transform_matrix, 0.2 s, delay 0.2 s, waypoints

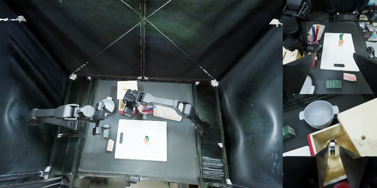R 172 86 103, 13 56 -82, 94 -34 -8, 23. L 2 162 295, 1 -77 -64, -100 -1 0, 85. Camera -228 -34 1250, 39 1 -92, 2 -100 -1
right matrix: 0.319 0.938 0.134 0.172 0.755 -0.337 0.563 0.086 0.573 -0.078 -0.816 0.103; gripper: 0.023
left matrix: 0.007 -1.000 0.011 0.002 -0.641 -0.013 -0.767 0.162 0.767 -0.001 -0.642 0.295; gripper: 0.085

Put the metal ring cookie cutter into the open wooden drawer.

right matrix: 0.333 0.933 0.138 0.172 0.749 -0.350 0.563 0.086 0.573 -0.084 -0.815 0.130; gripper: 0.024
left matrix: 0.009 -1.000 0.010 0.002 -0.643 -0.013 -0.765 0.161 0.766 0.000 -0.643 0.295
